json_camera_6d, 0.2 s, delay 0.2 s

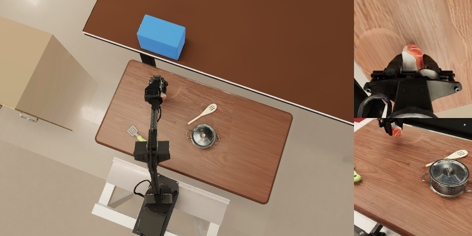R -72 -96 1063, 0 18 98, -67 73 -13, 29. Camera 1076, 0 -20 -98
{"arm": {"position": [-0.072, -0.096, 1.063], "rotation": [0.743, 0.658, -0.121, -0.669, 0.732, -0.129], "gripper": 0.029}}

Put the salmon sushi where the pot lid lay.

{"arm": {"position": [-0.099, -0.103, 1.091], "rotation": [0.785, 0.607, -0.124, -0.620, 0.770, -0.149], "gripper": 0.023}}
